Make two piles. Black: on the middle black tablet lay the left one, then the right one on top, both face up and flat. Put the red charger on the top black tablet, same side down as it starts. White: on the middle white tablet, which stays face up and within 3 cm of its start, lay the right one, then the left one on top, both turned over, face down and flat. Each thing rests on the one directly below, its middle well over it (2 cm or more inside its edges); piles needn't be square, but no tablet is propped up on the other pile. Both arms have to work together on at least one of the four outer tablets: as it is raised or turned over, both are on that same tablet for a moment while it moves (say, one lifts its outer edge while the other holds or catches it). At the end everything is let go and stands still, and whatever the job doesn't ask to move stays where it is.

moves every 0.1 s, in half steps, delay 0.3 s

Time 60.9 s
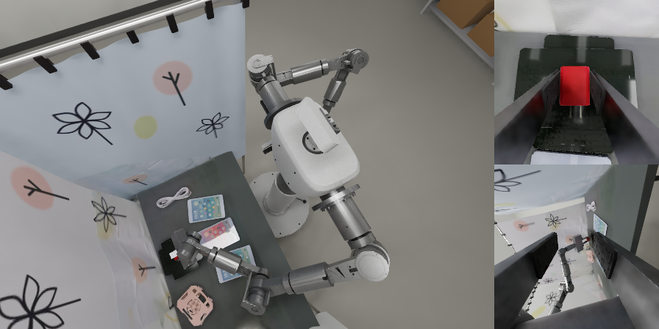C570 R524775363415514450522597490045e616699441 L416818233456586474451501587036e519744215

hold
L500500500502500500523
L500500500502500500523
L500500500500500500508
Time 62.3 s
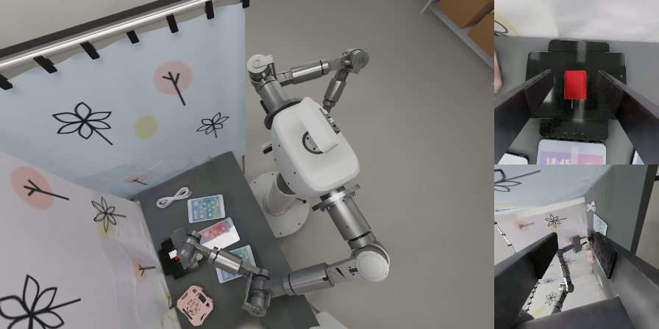C570 R524775363415514450522597490045e616699441 L417810234456586475451501587058e519743214

L509462506e500508508
L507486504
L502496502
hold
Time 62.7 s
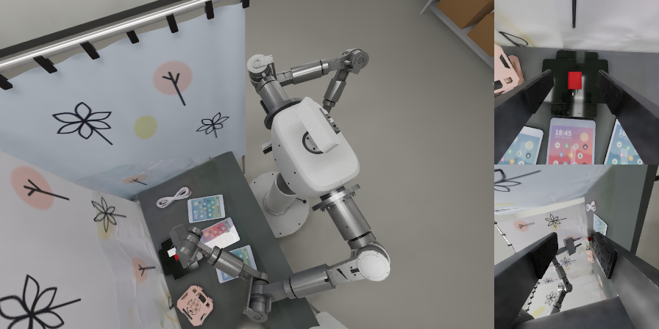C570 R524775363415514450522597490045e616699441 L421795236455586475451500587058e518740211

hold
L512500513496502509536
L523500527490504516536
L539502545484508525517
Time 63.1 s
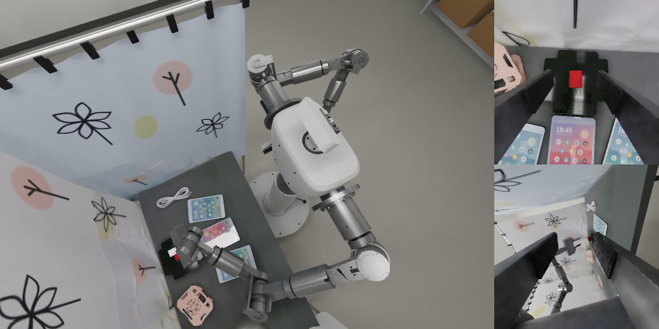C570 R524775363415514450522597490045e616699441 L421794236456586475451500587058e519741211

L550500562483512533500
L562500575479516540500
L568500582476516546500
L565504586479520542500
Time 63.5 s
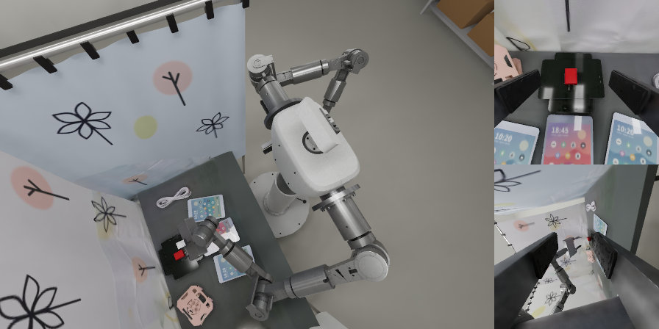C570 R524775363415514450522597490045e616699441 L427793244441575470455500589095e523748210

L562504591479524540500
L549512588487530534500
L539520592492540527500
L525532585499550514500
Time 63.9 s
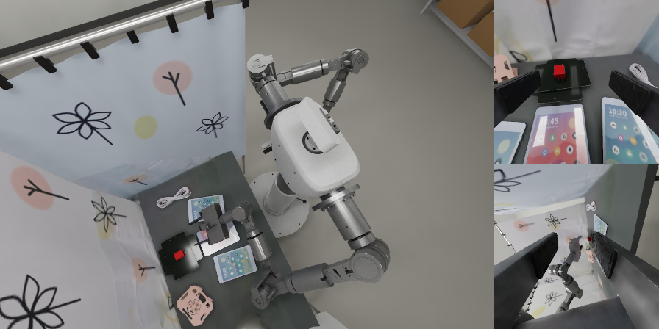C570 R524775363415514450522597490045e616699441 L441794261417547469466503594095e532760211

L515540583503556505500
L506536567502550502500
L504530558502544502500
L501520541504532501500
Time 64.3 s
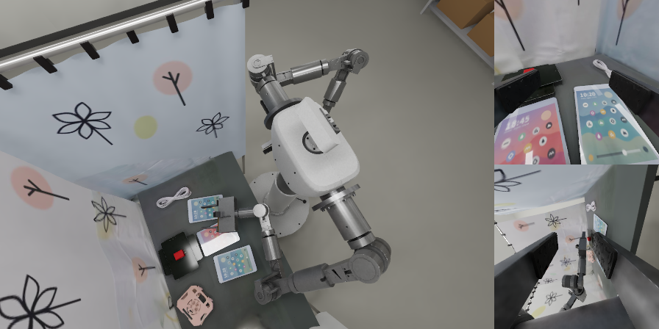C570 R524775363415514450522597490045e616699441 L448799281405531498498503600095e537765207

L500512527502522500500
L499506512500512500500
hold
hold
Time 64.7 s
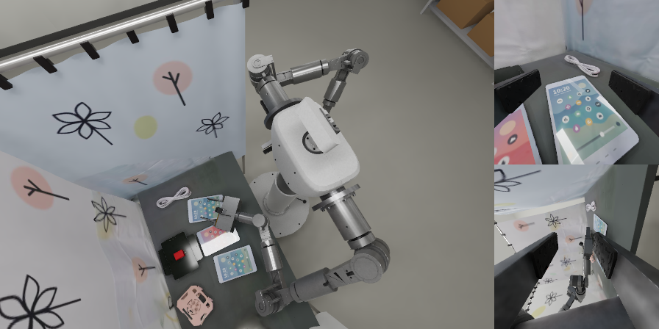C570 R524775363415514450522597490045e616699441 L449804293408530526528500596095e538760198

hold
hold
L491520502500500498460
L483540504499500496460
L474558509497500493460
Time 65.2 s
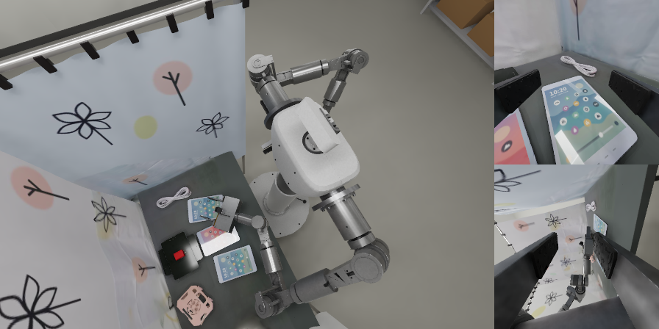C570 R524775363415514450522597490045e616699441 L449804294409530529531500595095e538759197

L469568512497500493460
L476560505499498496460
L486544507501500496473
L495530503498500498493
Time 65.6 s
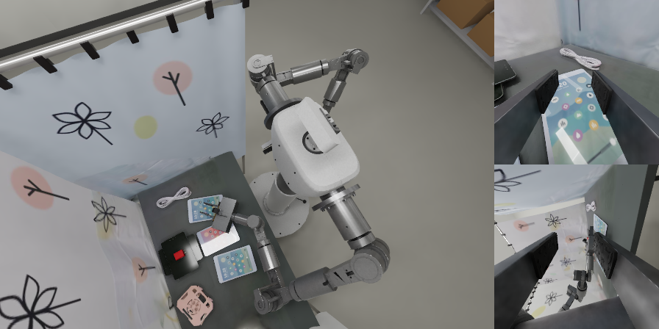C570 R524775363415514450522597490045e616699441 L444814294410534528531501595036e537761200

L504520501
L515512507500504500500
L524508513
L540504525500510500500
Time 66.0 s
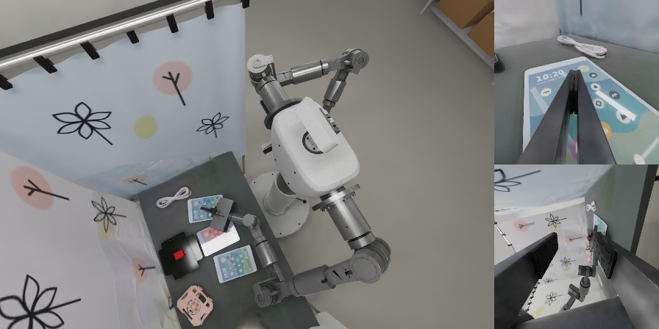C570 R524775363415514450522597490045e616699441 L442823295411536528530501595000e538764204

L554504536500514498500
L558504537500514498500
L556502536500514500500
L558500537500514500500
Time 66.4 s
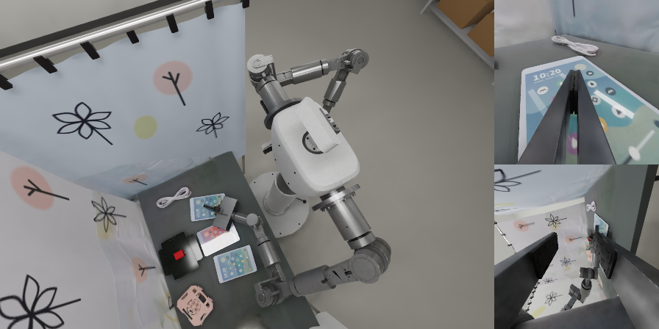C570 R524775363415514450522597490045e616699441 L447823299412535532535501594000e540766204

L558500537500514498500
L560502525500514498500
L563502513500514500500
L553504503498512500500
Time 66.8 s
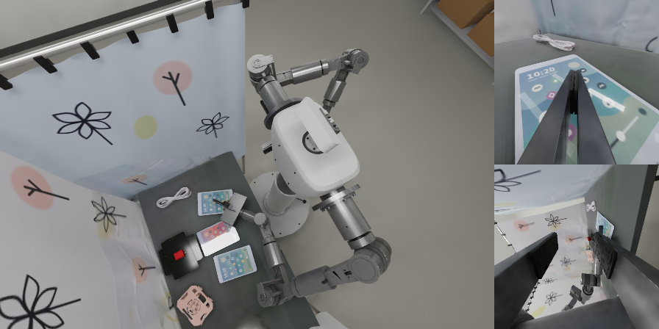C570 R524775363415514450522597490045e616699441 L460823307416535542545501589000e542767202

L541502499498508498500
L521502498
L506504499
hold
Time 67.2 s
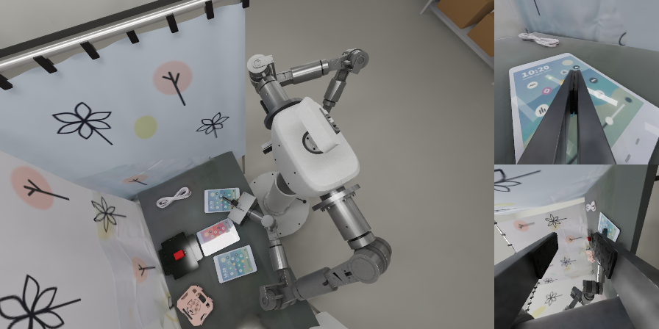C570 R524775363415514450522597490045e616699441 L472823310421536550553501585000e544767198

hold
L524502503500504500500
L546502506500508500500
L560502507500510500500
L565502510500512500500
